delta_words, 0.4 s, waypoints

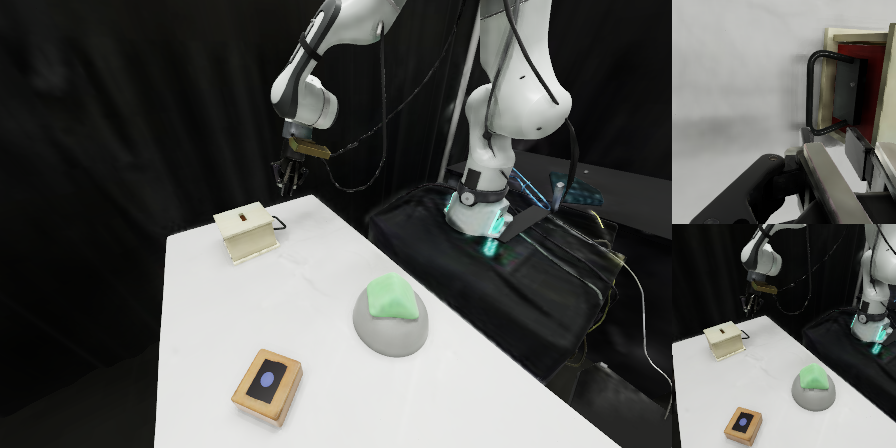R -184 324 681, -32 92 -24, -73 -40 -56, 31. Camera 469, -2 56 83, 100 3 0

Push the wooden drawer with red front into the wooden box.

R right 9 up 5 near 4 tipaway 0 close 1
